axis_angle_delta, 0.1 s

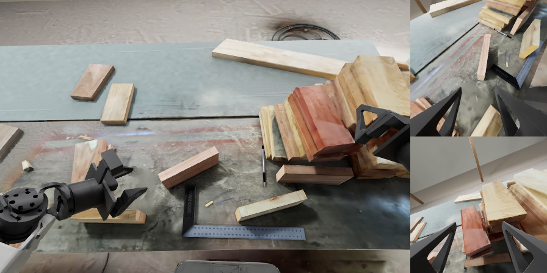R 456 -246 282, 94 0 -34, -11 -95 -31, 89. L 364 258 138, 49 -55 -68, -76 -65 -2, 63. Camera 219 67 613, 49 5 -87, 4 -100 -4

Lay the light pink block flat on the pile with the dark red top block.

left position: 0.3 0.1 -0.7; rotation: 0.33 0.23 -0.91 3.8; gripper: 6.4
